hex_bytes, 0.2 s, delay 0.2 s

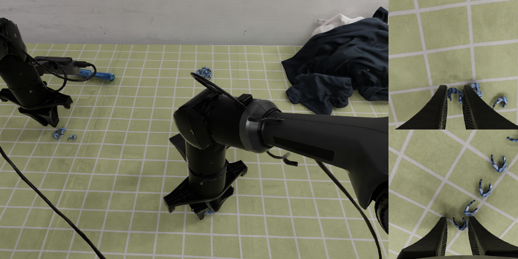R 17 512 288, 1 100 -1, 87 0 49, 23. L -316 495 492, 3 99 13, 99 -1 -17, 13. Camera 525, -1 73 68, 100 1 0

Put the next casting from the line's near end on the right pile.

7FB8037FF7FA8017F8FFF7FD7FE8087F9806803C16
